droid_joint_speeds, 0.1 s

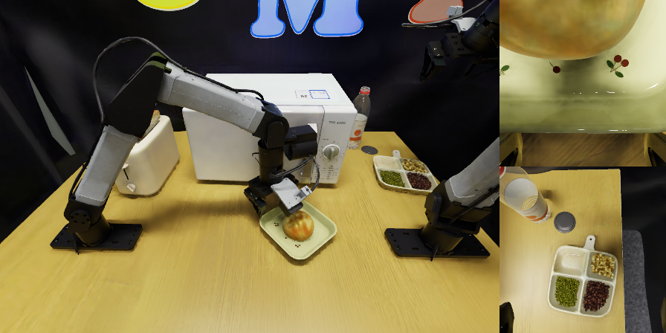R joints -13 76 98 -84 -5 -12, 270 -448 309, 47 -2 -88, 0 -100 2, 98. L joints -76 128 101 -60 2 65, 97 -29 27, -3 -6 -100, -62 78 -3, 81. Camera -326 6 483, 79 4 -61, 4 -100 -2

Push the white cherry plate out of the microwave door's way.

[0.00, 0.00, 0.00, 0.00, 0.00, 0.00, 0.00, -0.28, 0.14, 0.22, 0.03, 0.34, -0.32, 0.18]
